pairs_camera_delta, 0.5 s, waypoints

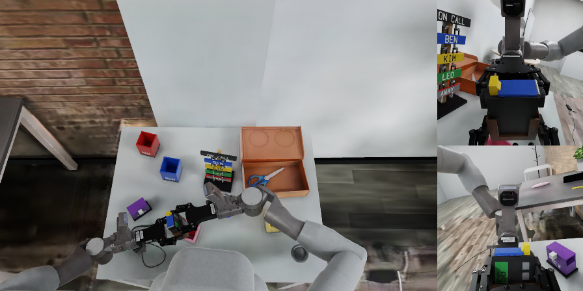R -142 242 1042, -97 25 -1, -20 -73 65, 56. L -134 272 1077, 97 -24 5, 22 72 -65, 63. Camera 1214, 0 -45 -89

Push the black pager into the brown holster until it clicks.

R: position x=+1 y=+2 z=+1 rotation rx=+0.0 ry=-0.2 rz=+0.0 grip=+14 | L: position x=+0 y=+1 z=+0 rotation rx=-0.1 ry=+0.0 rz=+0.1 grip=-41
